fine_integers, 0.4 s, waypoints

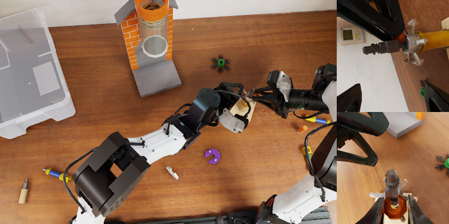R 357 -269 129, 38 77 -51, 90 -43 2, 22. L 363 -198 144, 55 -77 -33, -19 26 -95, 60. Camera 23 29 893, 37 -3 -93, -8 -100 0
35702,-26950,12859,-19888,-12684,-11419,2203,36309,-19753,14405,-7107,21918,-15661,6012

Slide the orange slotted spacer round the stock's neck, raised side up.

35439,-26792,12484,-19907,-12705,-11397,1148,36309,-19753,14407,-7107,21917,-15661,6038
